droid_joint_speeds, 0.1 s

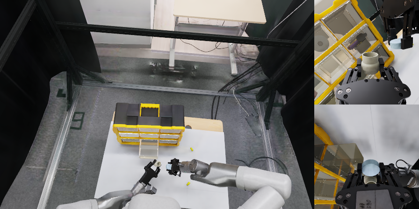R joints 101 46 -130 -120 -111 -28 -5, 323 -57 151, 14 48 -87, -99 13 -9, 33. L joints -8 39 80 -94 16 -10 55, 331 19 146, 84 -52 17, -34 -74 -59, 33. Camera 56 15 1346, 48 3 -87, 10 -99 2

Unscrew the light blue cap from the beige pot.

[-0.26, -0.02, 0.14, 0.17, -0.20, -0.39, -0.14, 1.00, 0.00, 0.00, 0.00, 0.00, 0.00, 0.00, 0.00, 1.00]
